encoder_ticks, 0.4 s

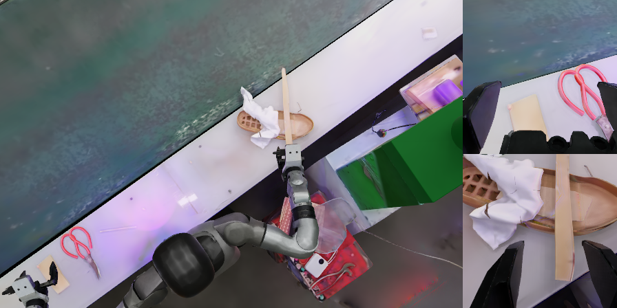R joints 65 -47 -41 -18 79 16 0, 94 -423 73, 67 -38 -64, -50 -86 -1, 48. L joints 19 77 45 25 -40 26 -67, 232 406 143, 76 -27 -60, -33 -95 1, 81. Camera 9 -138 1468, 13 -9 -99, -59 -81 0
2784,1510,1586,1844,2946,2233,2047,48,2263,2926,2557,2331,1589,2348,1284,81

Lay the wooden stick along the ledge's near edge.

2788,1505,1561,1880,2963,2237,2050,48,2263,2926,2557,2331,1589,2348,1284,81
